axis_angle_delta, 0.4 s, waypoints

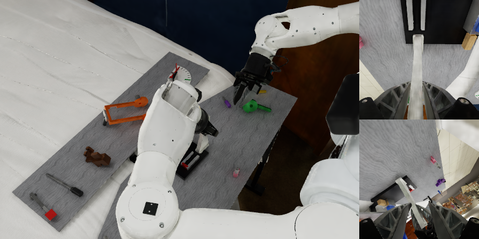R 333 -210 301, -3 80 -60, -81 34 49, 34. L 378 -79 269, -5 -50 -86, 100 -9 0, 14. Camera 108 450 1038, 36 -52 -78, -82 -57 0

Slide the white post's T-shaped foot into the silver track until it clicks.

right position: 0.0 0.0 0.0; gripper: 3.4
left position: -0.1 0.6 0.0; rotation: 0.53 0.41 -0.75 0.8; gripper: 0.0
